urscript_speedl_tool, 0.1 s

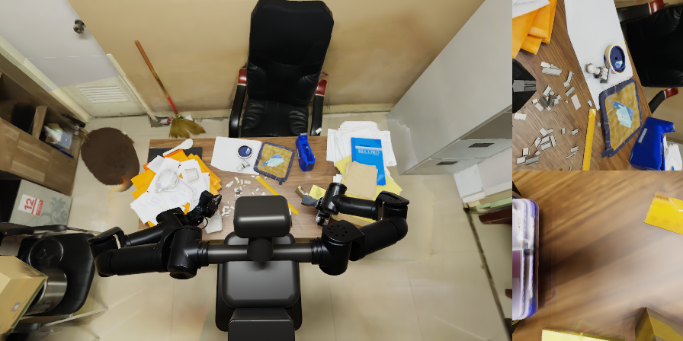R 358 1376 255, 9 99 -5, 39 1 92, 99. L -189 1247 318, 44 62 65, 83 0 -56, 0. Camera 1388, 0 94 35, 100 0 0

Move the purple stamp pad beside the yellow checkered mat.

speedl(in_tool([-0.011, 0.012, -0.154, -0.09, -0.02, -0.49]), a=5) # right
rq_move(114) # right
speedl(in_tool([0.000, 0.000, 0.000, 0.00, 0.00, 0.00]), a=5) # left
rq_move(255) # left
